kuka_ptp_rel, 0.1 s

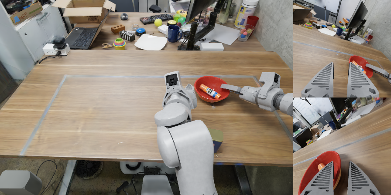R joints -27 -18 -12 -84 59 -44 -14, 757 -119 45, 79 35 -51, 7 -87 -50, 46. L joints 45 -24 -1 -133 23 79 -22, 638 126 155, 85 -21 -48, -4 -94 33, 47. Camera 145 244 632, 68 2 -73, 2 -100 -1

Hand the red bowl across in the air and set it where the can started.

R: PTP_REL {A1 0.02, A2 0.06, A3 0.00, A4 0.15, A5 0.02, A6 0.12, A7 0.02}
R: GRIP(1.3)
